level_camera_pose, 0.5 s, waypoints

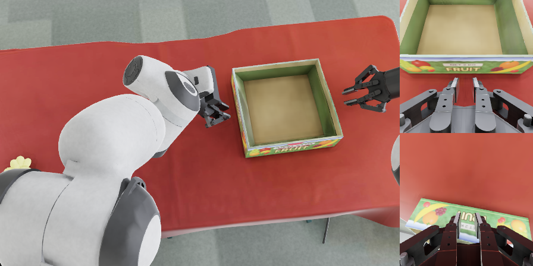R 420 936 493, -66 75 8, 13 21 -97, 21. L 64 939 449, 63 77 8, 14 -1 -99, 21. Camera 1001, 0 93 38, 100 0 0
R605734373434575508513521403021 L516735362563577508514499401021

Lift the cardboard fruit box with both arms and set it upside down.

hold
